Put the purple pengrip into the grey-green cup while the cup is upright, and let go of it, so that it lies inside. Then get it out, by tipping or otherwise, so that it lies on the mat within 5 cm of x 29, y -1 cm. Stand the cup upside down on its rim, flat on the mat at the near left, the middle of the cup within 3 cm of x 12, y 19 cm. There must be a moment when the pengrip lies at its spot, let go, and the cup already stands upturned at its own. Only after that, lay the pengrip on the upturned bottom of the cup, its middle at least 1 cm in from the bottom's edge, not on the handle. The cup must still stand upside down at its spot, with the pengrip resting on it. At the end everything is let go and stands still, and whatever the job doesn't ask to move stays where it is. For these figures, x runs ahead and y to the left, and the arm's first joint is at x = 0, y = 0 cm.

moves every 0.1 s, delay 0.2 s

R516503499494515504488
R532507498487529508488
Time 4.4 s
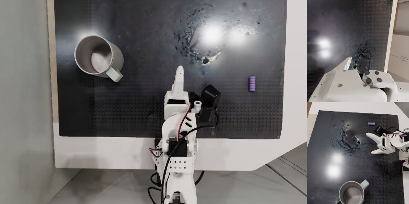C596 R507618251499572570497570428115

R539509497484535510479
R538509496484535511485
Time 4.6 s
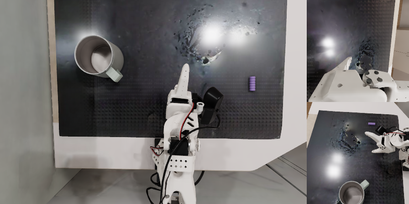C596 R511619251505576565485565426109

R537510495485534512478
R537511494486534513485
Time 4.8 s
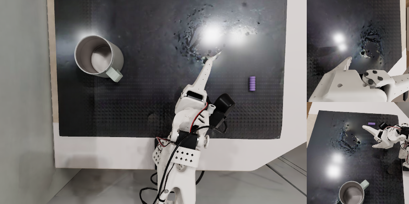C596 R518620250514582555462556426097

R538511494486534514477
R538511495486534514484
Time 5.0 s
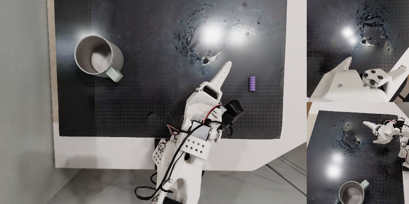C596 R526621250519588544441546434084

R539512494485534516476
R539513493485533517484
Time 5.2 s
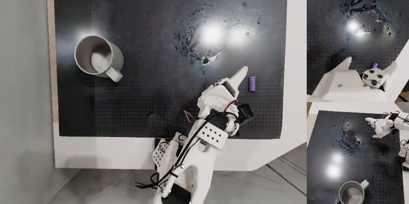C596 R534621250521592533423536448070

R541514493485533517475
R542514493486532517482
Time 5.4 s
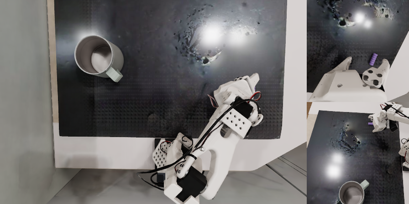C596 R545623249516597517407521471052

R525512494490520511489
R509510495495509506500
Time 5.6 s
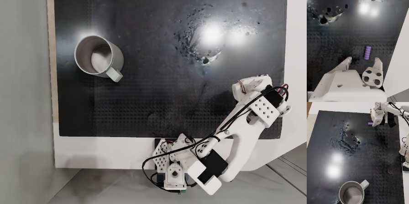C596 R551623249511599509402512485041

R500507497497503503500
R499504498
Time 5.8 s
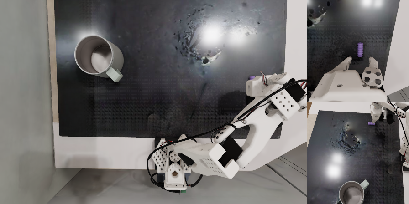C596 R555625248506600504400506496035

R499503498
R499503498
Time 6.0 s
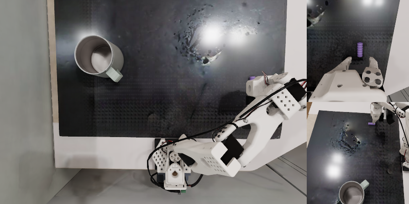C596 R555625248505600503400505497035

R499504498
R499502498
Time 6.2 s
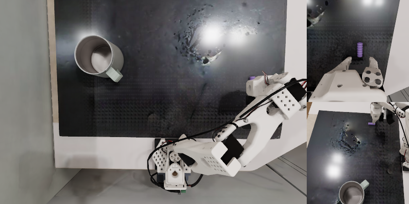C596 R555625248505600503400505497035

hold
hold
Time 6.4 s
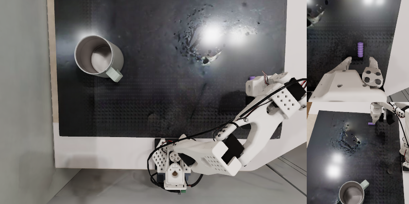C596 R555626248504600503400504497035

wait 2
R501514507500507500500
R502529514500515501500
R501528510500508501500
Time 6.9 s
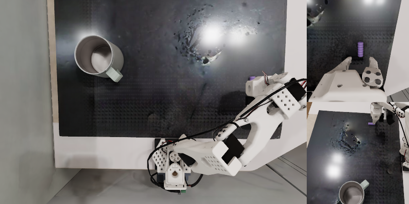C596 R555627248503600502400503501035

R499520505
R499509503
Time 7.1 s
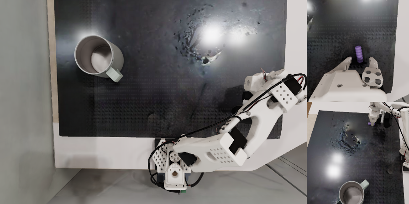C596 R556634249502600500401502513035

R499502503
R499502503501499499465
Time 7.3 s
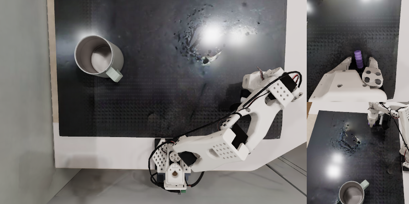C596 R557635250503600501401502513035

R499502503501499499465
R499502502500499500478
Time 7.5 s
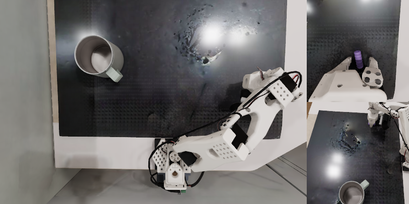C596 R557635250503600502401503513029

R498502502500499500494
R498502501500499500494
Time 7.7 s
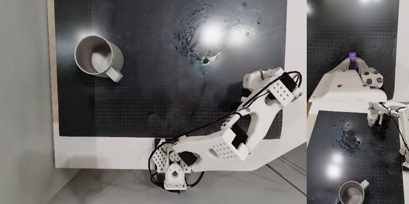C596 R557635250504600502401504513007

R499501501500499500494
hold
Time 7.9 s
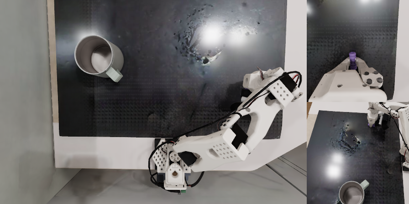C596 R557635250504600502401504513007

hold
hold
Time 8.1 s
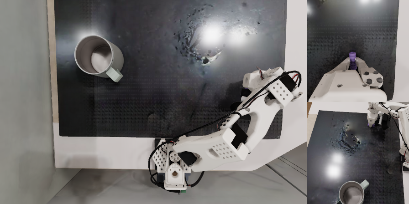C596 R557635251504600503401504513007

hold
R493483501500493500494
R487465503501486499494
R477468505502474497494
R473477508505465494494
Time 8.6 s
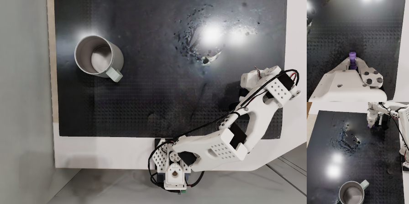C596 R554633251502600501400502507007

R468484507505461495494
R470483508506461494494
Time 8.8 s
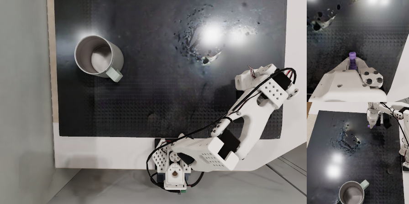C596 R548629251502600501401502484007

R471484508506462494494
R470485508506462494494
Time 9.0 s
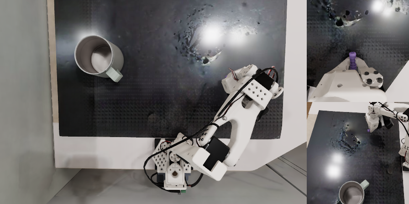C596 R539626252503600504413505450007

R470486508506462494494
R470486508506461495494
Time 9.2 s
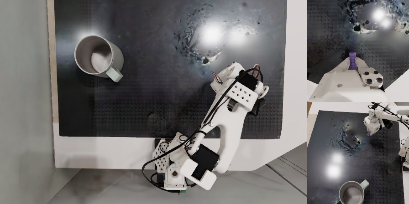C596 R534625253504600506426507433007

R470486507506461495494
R470487506506462495494
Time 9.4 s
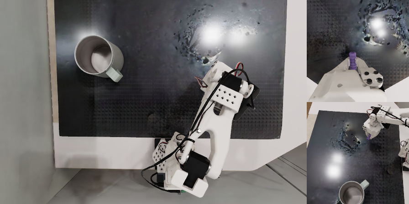C596 R528623254505599509449510415007

R470487506506462495494
R470487506506461495494
